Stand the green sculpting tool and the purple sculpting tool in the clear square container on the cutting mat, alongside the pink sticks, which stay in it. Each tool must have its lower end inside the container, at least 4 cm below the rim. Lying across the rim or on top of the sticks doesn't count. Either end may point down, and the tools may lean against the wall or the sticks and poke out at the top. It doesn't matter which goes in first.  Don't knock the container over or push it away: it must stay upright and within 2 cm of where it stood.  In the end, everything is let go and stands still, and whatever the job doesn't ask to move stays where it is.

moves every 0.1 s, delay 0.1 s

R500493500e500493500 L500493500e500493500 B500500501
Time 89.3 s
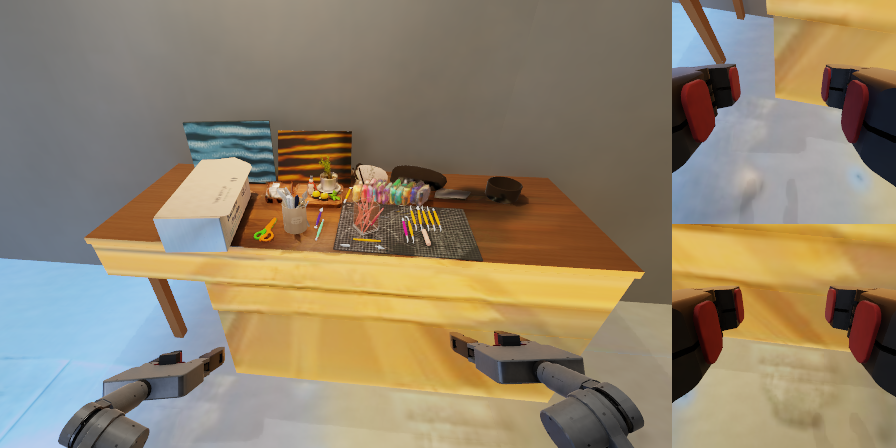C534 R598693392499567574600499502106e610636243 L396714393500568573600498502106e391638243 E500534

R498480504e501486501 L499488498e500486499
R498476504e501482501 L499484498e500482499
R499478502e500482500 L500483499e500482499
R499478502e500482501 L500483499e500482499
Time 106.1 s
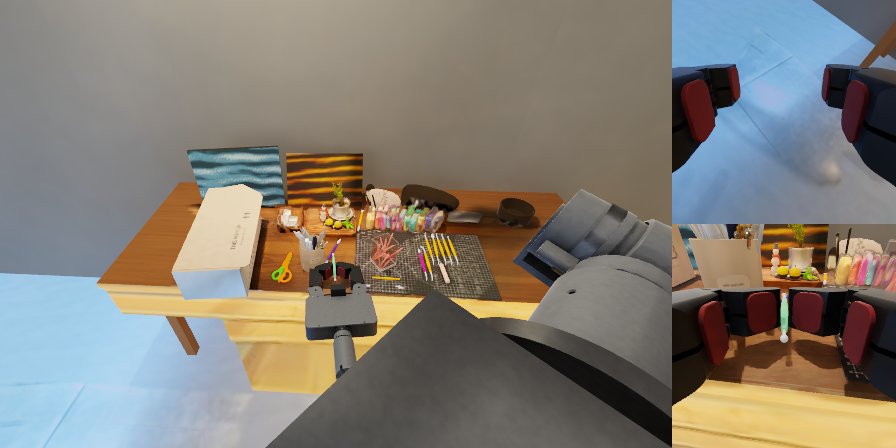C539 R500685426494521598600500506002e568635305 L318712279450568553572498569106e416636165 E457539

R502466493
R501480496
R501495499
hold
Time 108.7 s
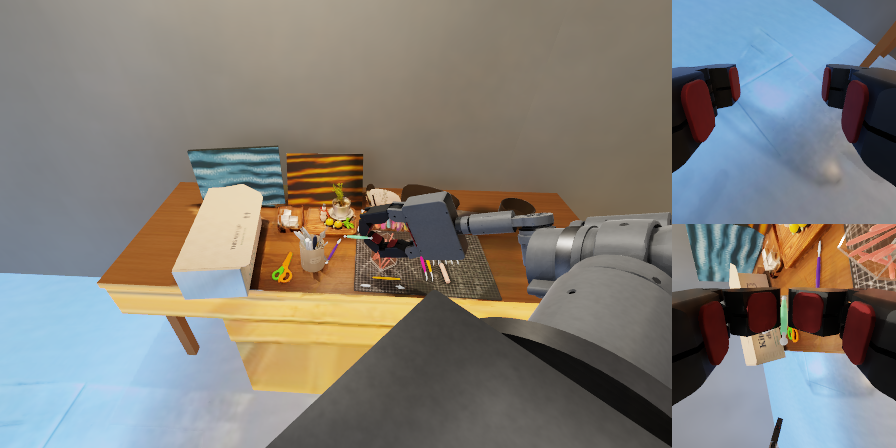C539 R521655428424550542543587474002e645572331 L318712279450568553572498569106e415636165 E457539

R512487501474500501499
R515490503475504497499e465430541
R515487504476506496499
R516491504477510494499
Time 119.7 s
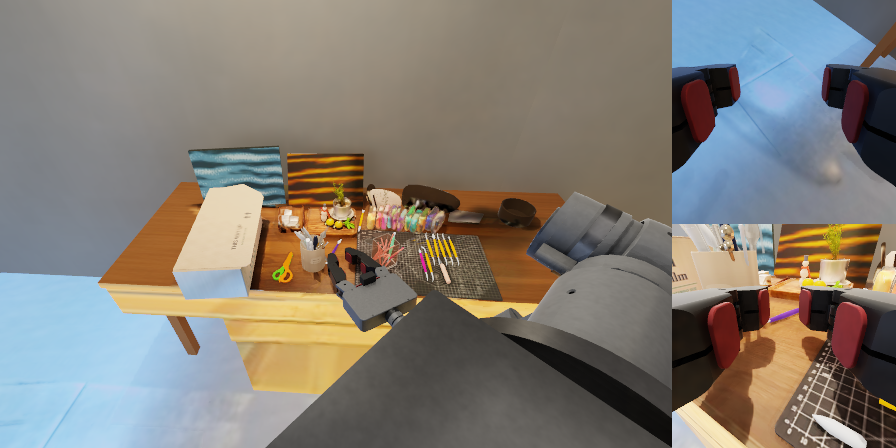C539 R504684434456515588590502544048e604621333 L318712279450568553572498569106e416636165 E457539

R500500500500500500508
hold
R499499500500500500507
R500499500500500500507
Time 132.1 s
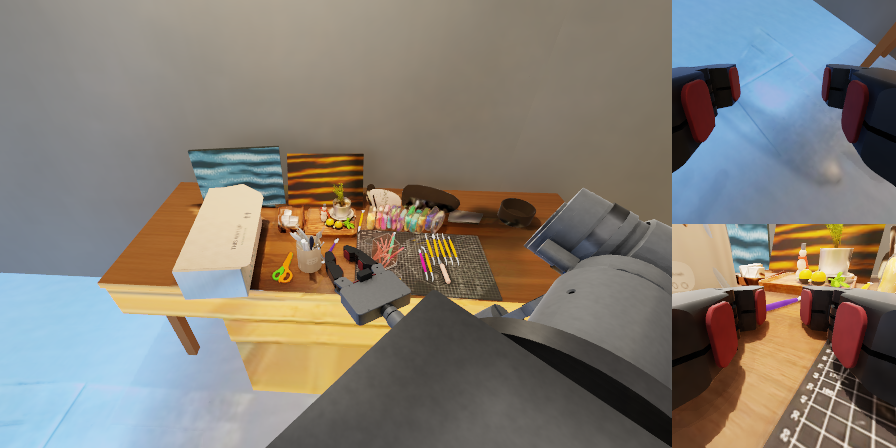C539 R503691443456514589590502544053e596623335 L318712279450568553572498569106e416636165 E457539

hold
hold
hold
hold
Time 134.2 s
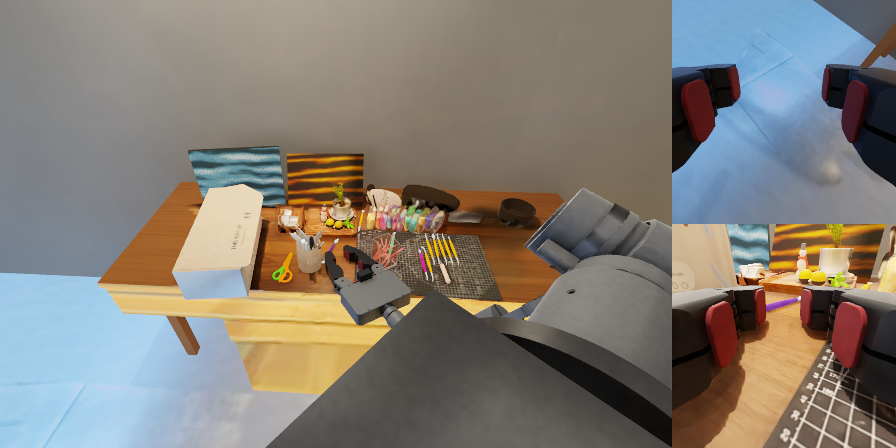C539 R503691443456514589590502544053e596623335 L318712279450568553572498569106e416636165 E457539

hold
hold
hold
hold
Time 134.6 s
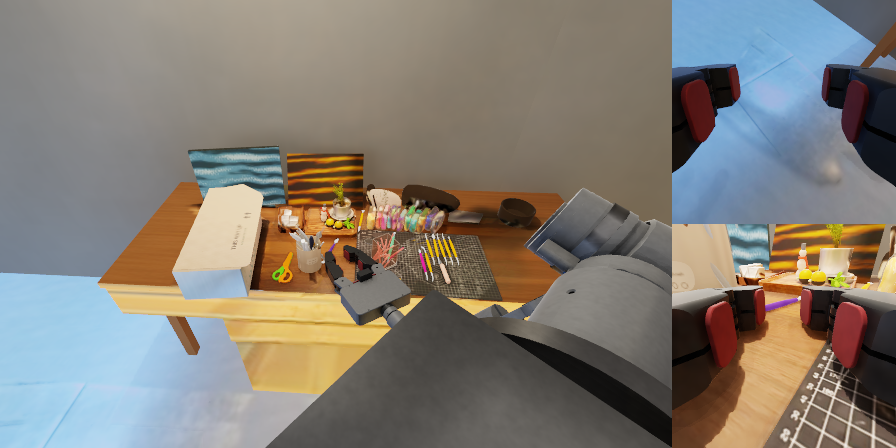C539 R503691443456514589590502544054e596623335 L318712279450568553572498569106e416636165 E457539

hold
hold
hold
hold
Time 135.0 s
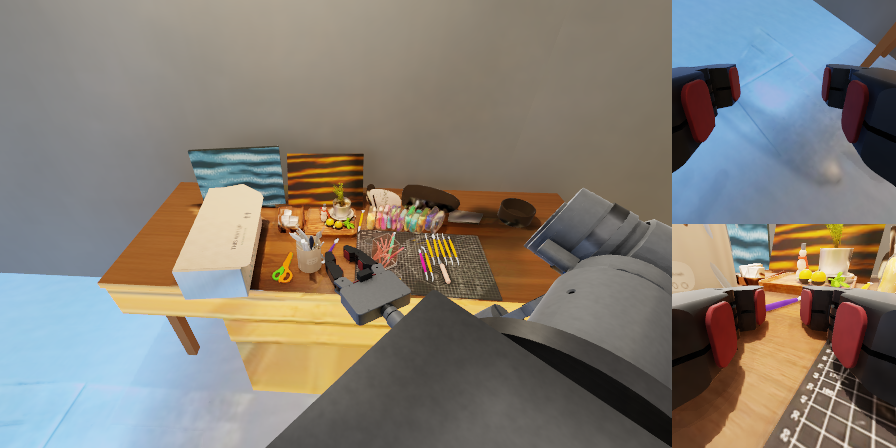C539 R503691443456514589590502544053e596623335 L318712279450568553572498569106e416636165 E457539

hold
hold
hold
hold
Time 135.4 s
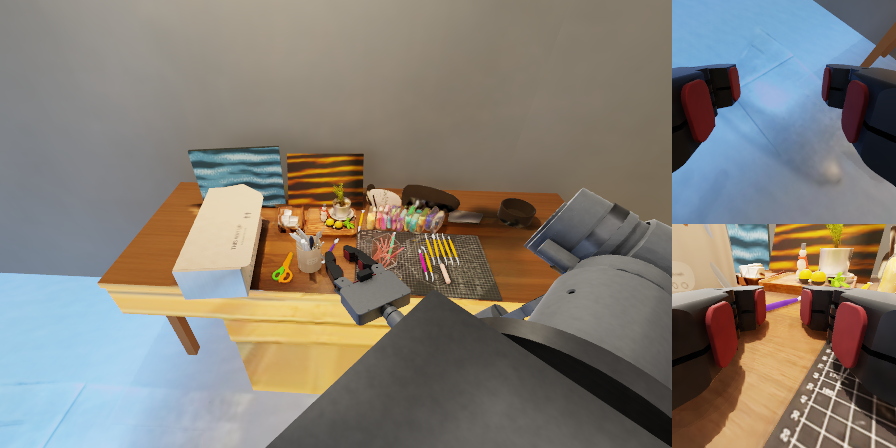C539 R503691443456514589590502544053e596623335 L318712279450569553572498569106e416636165 E457539

hold
hold
hold
hold
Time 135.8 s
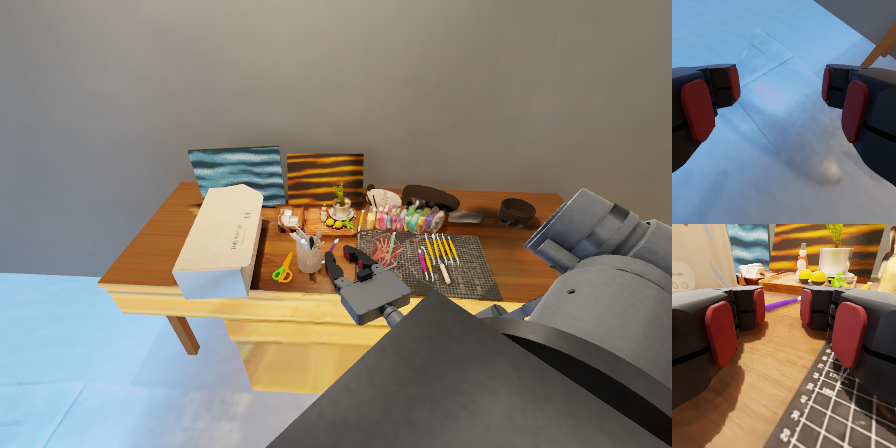C539 R503691443456514589590502544053e596623335 L318712279450569553572498569106e416636165 E457539

hold
hold
hold
hold
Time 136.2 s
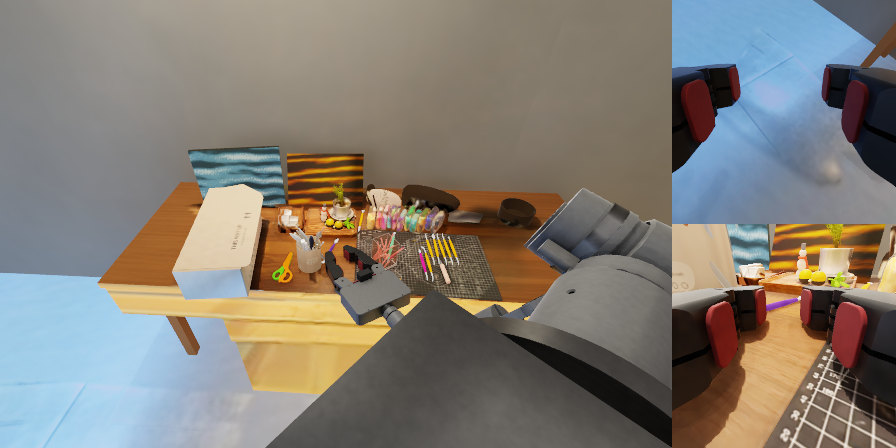C539 R503691443456514589590502544053e596623335 L318712279450569553572498569106e416636165 E457539

hold
hold
hold
hold
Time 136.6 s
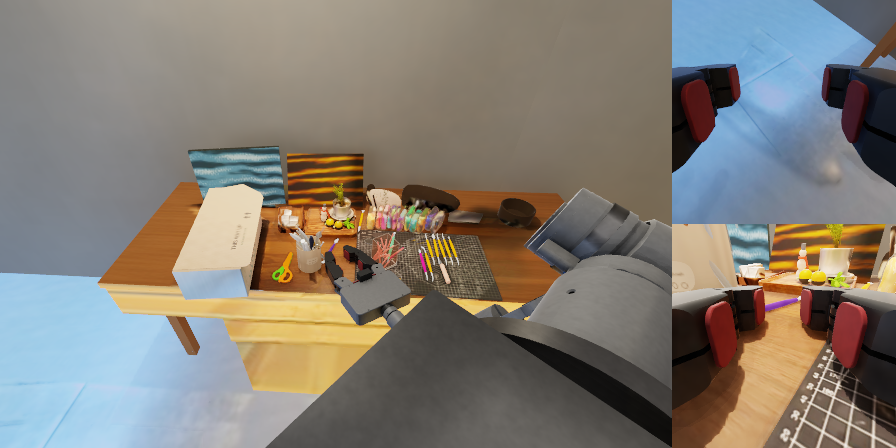C539 R503691443456514589590502544054e596623335 L318712279450569553572498569106e416636165 E457539

hold
hold
hold
hold
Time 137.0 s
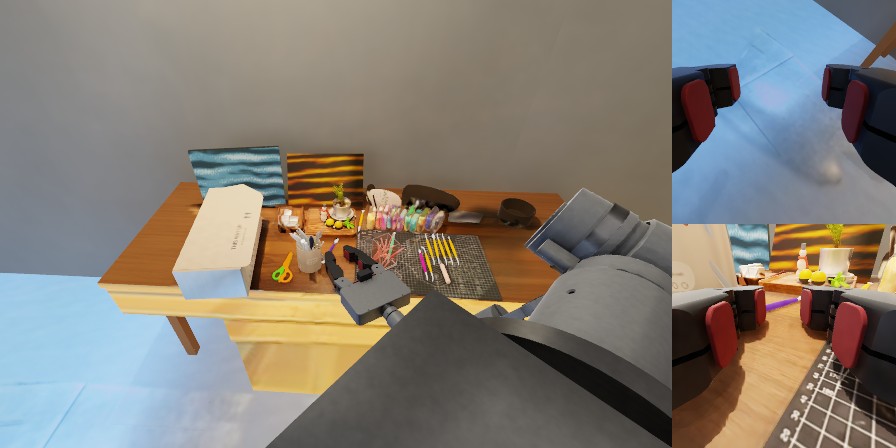C539 R503691443456514589590502544053e596623335 L318712279450569553572498569106e416636165 E457539

hold
hold
hold
hold
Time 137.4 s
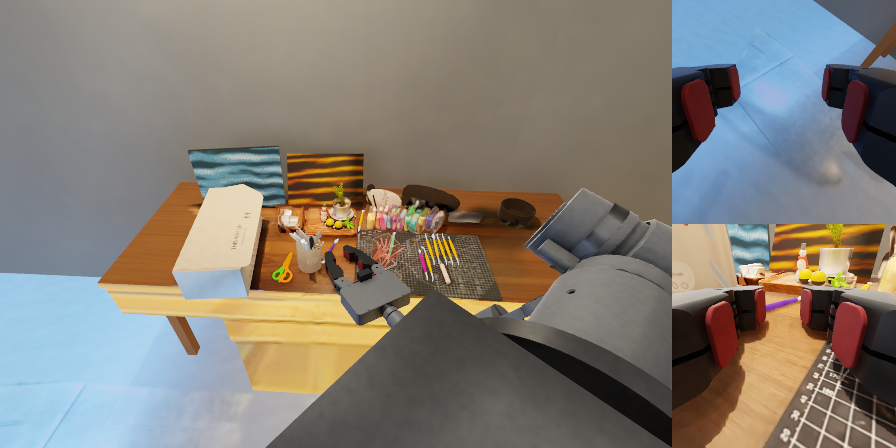C539 R503691443456514589590502544053e596623335 L318712279450569553572498569106e416636165 E457539

hold
hold
hold
hold
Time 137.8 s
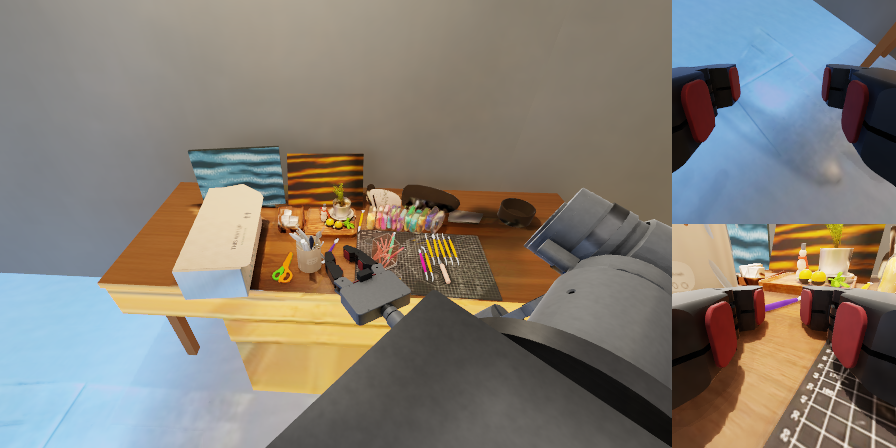C539 R503691443456514589590502544053e596623335 L318712279450569553572498569106e416636165 E457539

hold
hold
hold
hold
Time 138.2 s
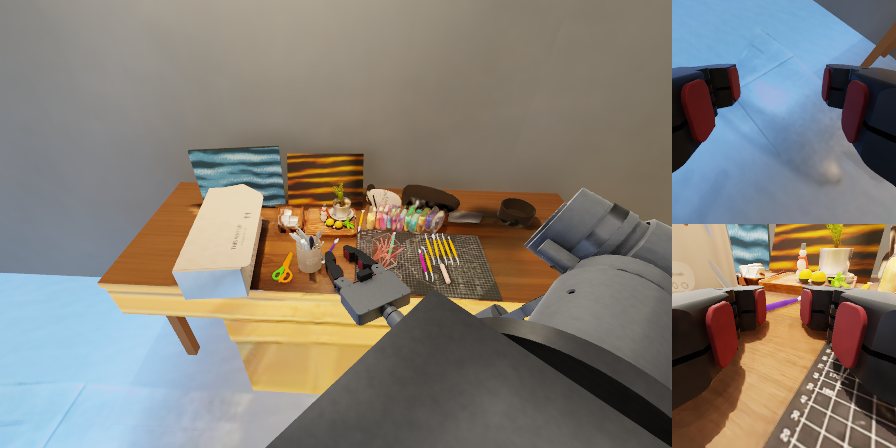C539 R503691443456514589590502544053e596623335 L318712279450569553572498569106e416636165 E457539

hold
hold
hold
hold
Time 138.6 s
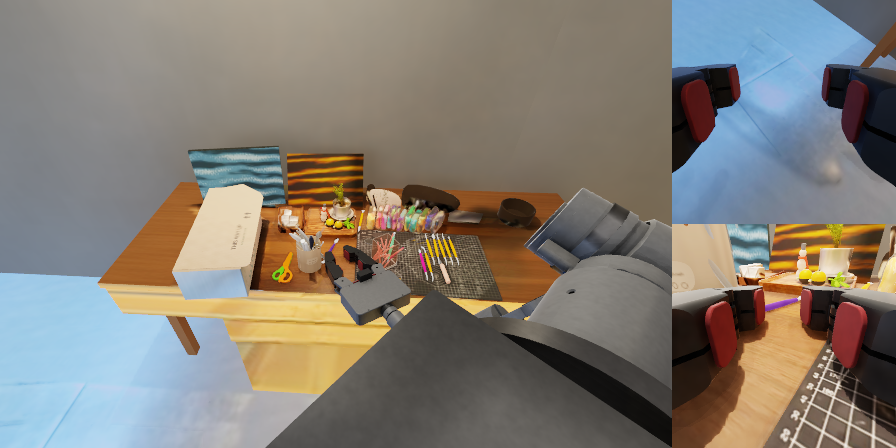C539 R503691443456514589590502544054e596623335 L318712279450569553572498569106e416636165 E457539

hold
hold
hold
hold
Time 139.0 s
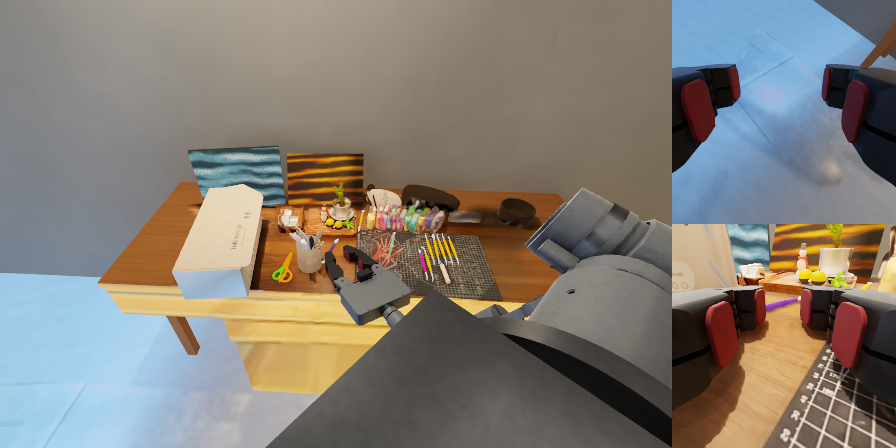C539 R503691443456514589590502544053e596623335 L318712279450569553572498569106e416636165 E457539

hold
hold
hold
hold
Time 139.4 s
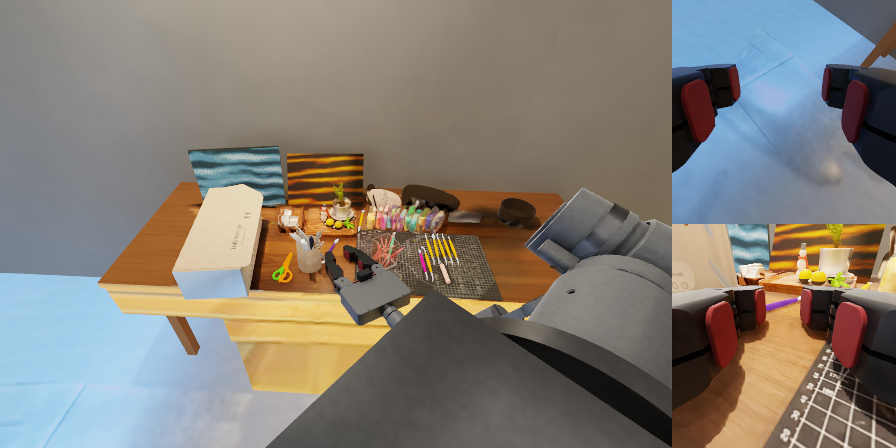C539 R503691443456514589590502544053e596623335 L318712279450569553572498569106e416636165 E457539

hold
hold
hold
hold
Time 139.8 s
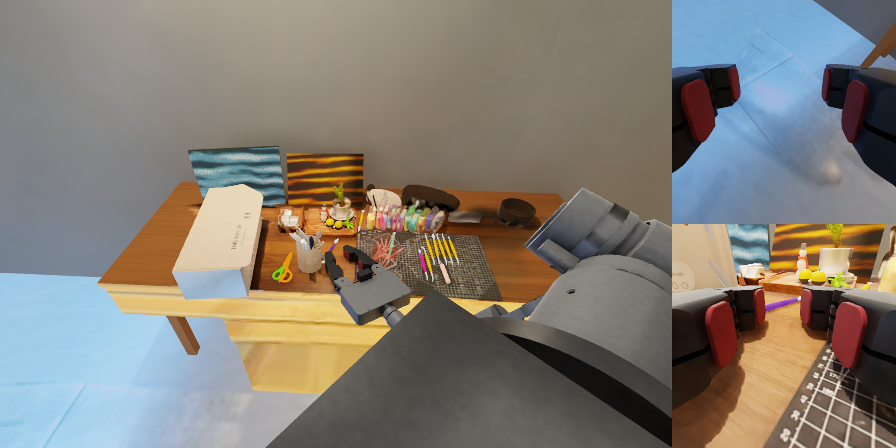C539 R503691443456514589590502544053e597623335 L318712279450569553572498569106e416636165 E457539

R501496500500500500462
R501492500500500500462
R502491503500502500500
R504491507499504500500
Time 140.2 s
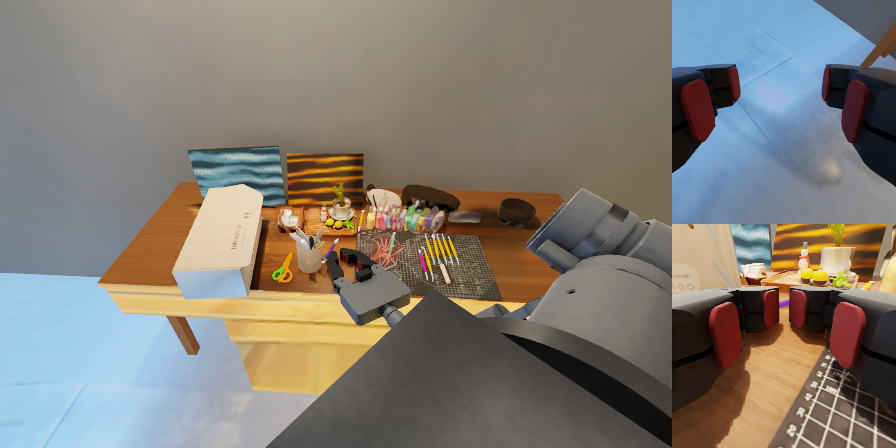C539 R503690442456515589590503544009e597623335 L318712279450569553572498569106e416636165 E457539

R504494512498507501507
R504496516497510502509
R503498518496512502510
R503499519495512502510
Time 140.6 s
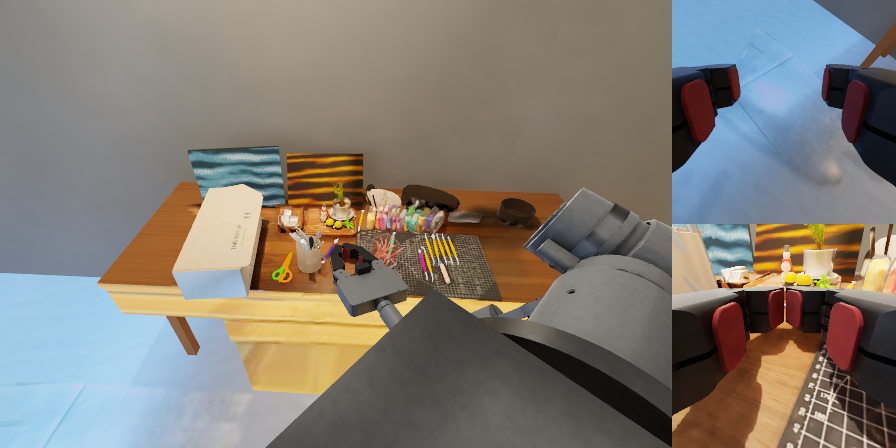C539 R506688448467518593594505533013e594624335 L318712279450569553572498569106e416636165 E457539

R501499519496511502500
R501500518497510501500
R499500512498507501500
R499499508499504501500
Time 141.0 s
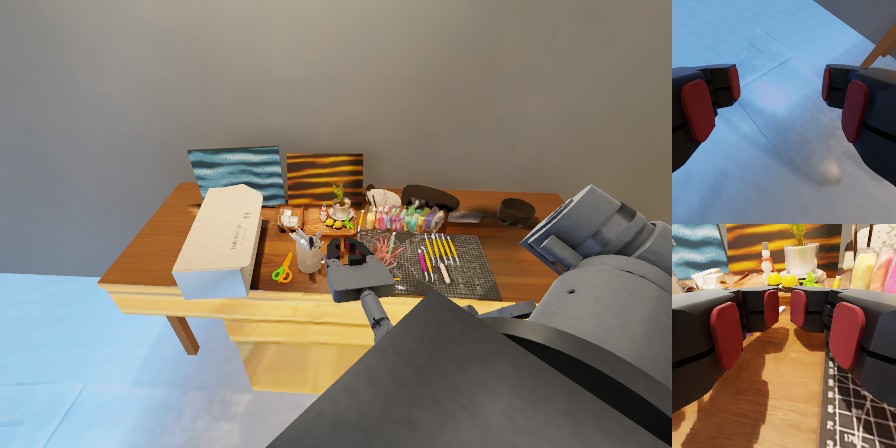C539 R506688455480522596598509518017e585627334 L318712279450569553572498569106e416636165 E457539

R500498504
hold
hold
hold
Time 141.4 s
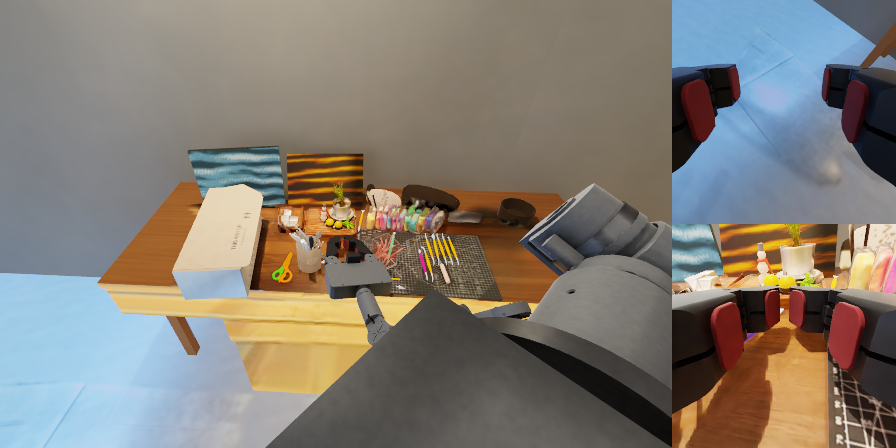C539 R506688456483522596598509515014e582627334 L318712279450569553572498569106e416636165 E457539

hold
hold
R499500502
R499500503
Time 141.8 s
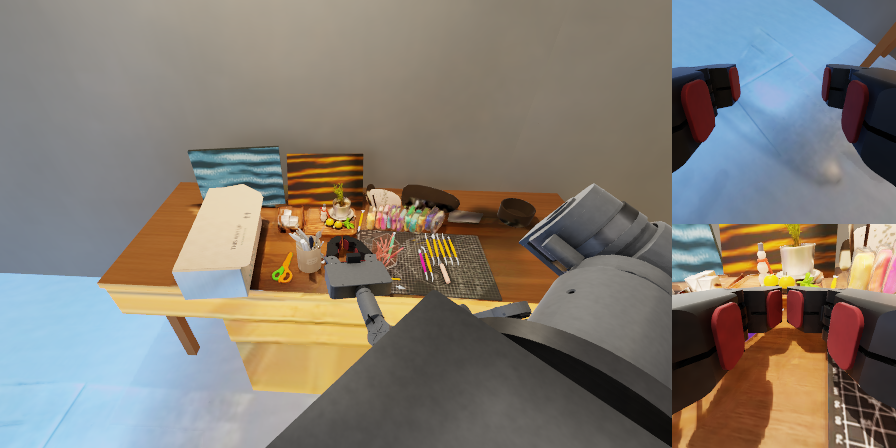C539 R506688457483522596598509515009e582627334 L318712279450569553572498569106e416636165 E457539

R499500503
R500500503500500500505
R500500503500500500506
R499500503500500500508
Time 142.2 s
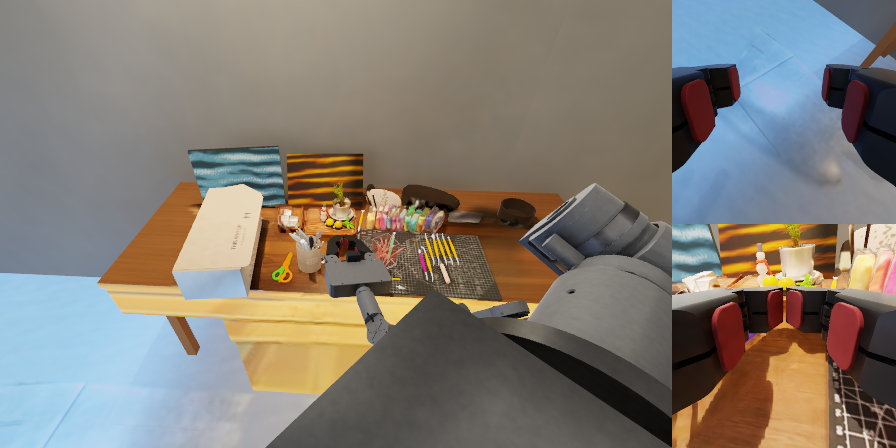C539 R506688458483522596598509515006e581627335 L318712279450569553572498569106e416636165 E457539

R499500503500500500510
R499500503500500500510
R499500503500500500510
R499500503500500500510
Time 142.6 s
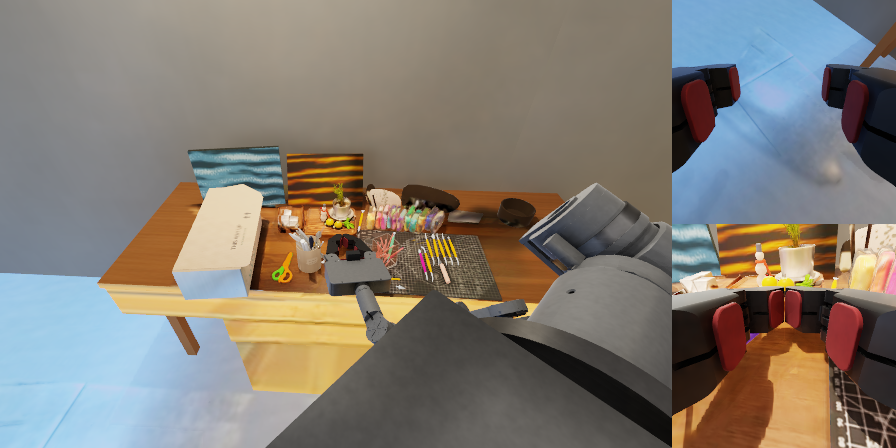C539 R506688459484522596599509515006e581627335 L318712279450569553572498569106e416636165 E457539

R499500503500500500510
R500500503500500500509
R500500503
R499500503
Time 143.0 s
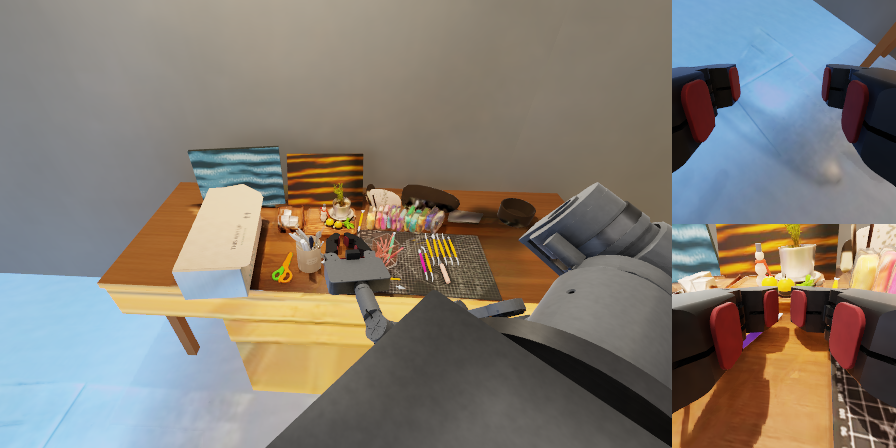C539 R506688461484522596599509515018e580627336 L318712279450569553572498569106e416636165 E457539

R499500503
R499500503
R499500503
R499500503
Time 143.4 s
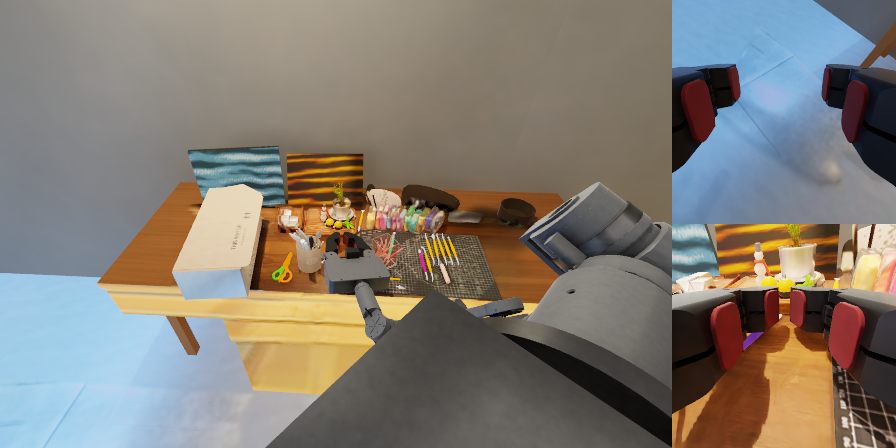C539 R506688462484522596599509515018e579627336 L318712279450569553572498569106e416636165 E457539

R499501503
R499501503
R500501503
R499500503
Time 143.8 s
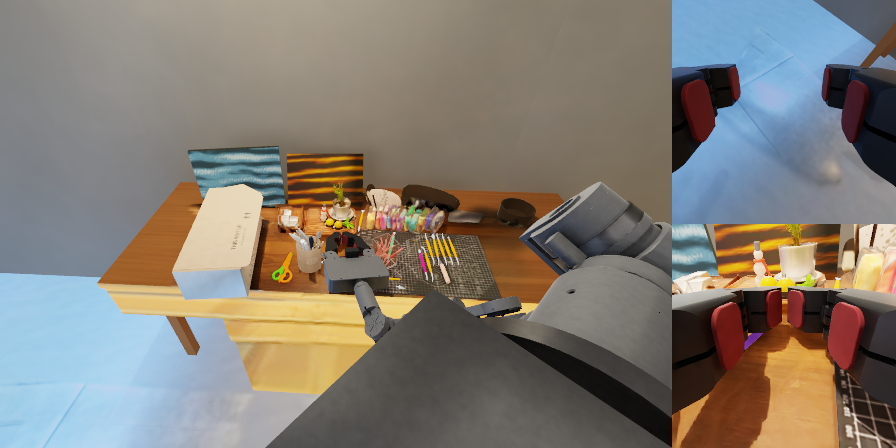C539 R506689463484522596599509515007e578626337 L318712279450569553572498569106e416636165 E457539

R499500503500500500508
R499500502500500501510
R499501502500500501510
R499501502500500500509
